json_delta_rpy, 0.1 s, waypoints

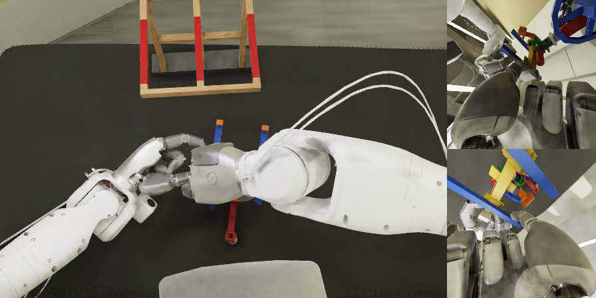R 365 61 244, 26 8 -96, -20 -97 -14, 9, tips -44 -83 192, -43 -98 193, -28 -73 100, -8 -77 94, 10 -85 84. L 412 78 226, -5 -100 -2, 100 -5 -2, 14, tips -45 82 191, -45 104 190, -28 77 99, -7 79 94, 11 85 83. Camera 170 35 1015, 32 1 -95, 2 -100 0

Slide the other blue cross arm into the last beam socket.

{"right": {"position": {"x": -1.1, "y": -0.3, "z": -0.2}, "rotation": {"roll": 0.0, "pitch": -0.1, "yaw": -0.2}, "grip": 0.00, "thumb": {"thumb_x": -0.3, "thumb_y": 0.7, "thumb_z": 0.4}, "index": {"index_x": 0.0, "index_y": -0.1, "index_z": 0.1}, "middle": {"middle_x": -0.1, "middle_y": -0.1, "middle_z": -0.1}}, "left": {"position": {"x": -1.0, "y": -0.5, "z": 0.0}, "rotation": {"roll": 0.0, "pitch": -0.1, "yaw": -0.2}, "grip": 0.00, "thumb": {"thumb_x": -0.5, "thumb_y": -0.8, "thumb_z": 0.4}, "middle": {"middle_x": 0.0, "middle_y": -0.1, "middle_z": 0.1}, "ring": {"ring_x": 0.0, "ring_y": 0.1, "ring_z": -0.1}}}
